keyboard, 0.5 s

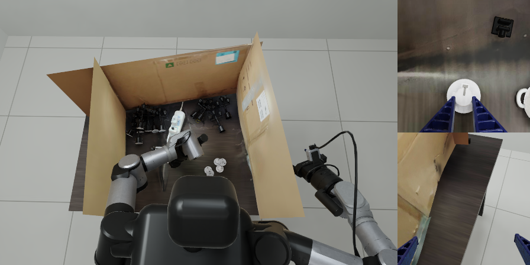R 396 1074 281, -30 59 75, 94 4 35, 103. L -165 1277 316, -47 88 1, 2 0 100, 21. Camera 1305, -1 94 34, 100 1 0

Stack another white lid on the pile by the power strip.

L> d1 z17
